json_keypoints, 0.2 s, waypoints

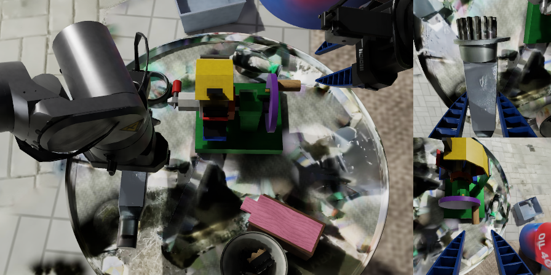R 527 -138 185, 18 53 -83, 98 0 21, 42. L 378 157 97, 3 0 -100, -1 -100 0, 41. Camera 126 34 797, 41 1 -91, 3 -100 0
{"right": {"points": [505.1, -202.2, 283.8, 496.6, -138.1, 178.1, 556.9, -138.2, 191.2]}, "left": {"points": [374.4, 156.5, 216.7, 377.6, 126.4, 96.7, 378.5, 187.3, 96.9]}}

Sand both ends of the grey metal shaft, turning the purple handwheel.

{"right": {"points": [503.0, -203.5, 290.1, 493.3, -140.1, 184.0, 553.8, -139.7, 196.8]}, "left": {"points": [375.5, 162.1, 207.8, 380.0, 152.5, 87.9, 380.2, 172.5, 87.9]}}
